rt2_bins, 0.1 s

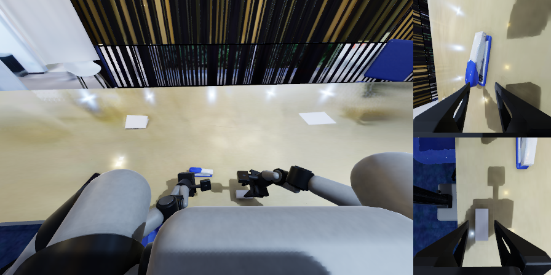R 326 -113 59, -1 48 -88, 100 0 -1, 49. L 392 130 45, 72 -22 -66, -69 -10 -72, 47. Base. Camera 65 60 672, 69 0 -72, 0 -100 0

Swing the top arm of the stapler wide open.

0 132 129 128 130 127 127 114 126 135 129 117 136 123 121 128 128 128
